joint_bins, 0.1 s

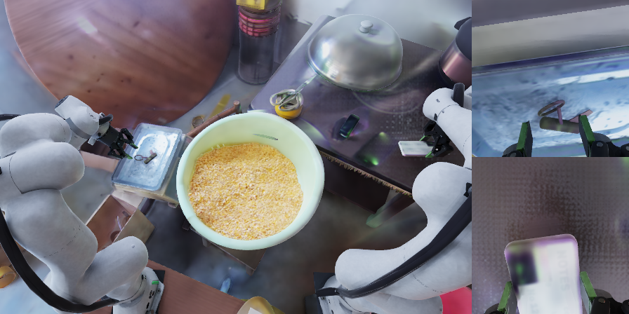R joints -27 8 -6 -111 1 119 58, 502 -697 663, 1 1 -100, -100 -1 -1, 66. L joints 37 21 -16 -116 -21 121 -41, 530 505 522, -5 -45 -89, 98 -21 5, 52. Camera -92 -3 1528, 52 3 -85, 4 -100 -1

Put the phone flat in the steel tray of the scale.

130 125 129 124 128 128 132 77 126 122 126 124 126 128 124 255
